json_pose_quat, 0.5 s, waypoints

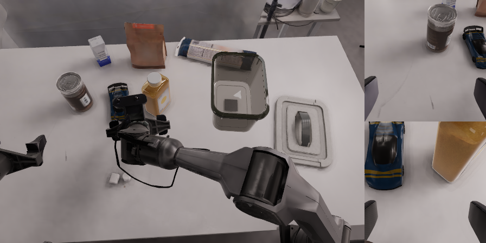R 347 101 91, 63 5 -78, 7 -100 -1, 95. L 262 365 202, 82 -5 -57, -6 -100 0, 98. Camera -1 9 739, 47 -4 -88, -8 -100 0
{"right": {"position": [0.347, 0.101, 0.091], "rotation": [0.016, -0.942, -0.032, -0.333], "gripper": 0.095}, "left": {"position": [0.262, 0.365, 0.202], "rotation": [0.015, 0.885, -0.026, 0.464], "gripper": 0.098}}

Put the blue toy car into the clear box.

{"right": {"position": [0.398, 0.174, 0.074], "rotation": [0.029, -0.901, -0.045, -0.431], "gripper": 0.096}, "left": {"gripper": 0.099}}
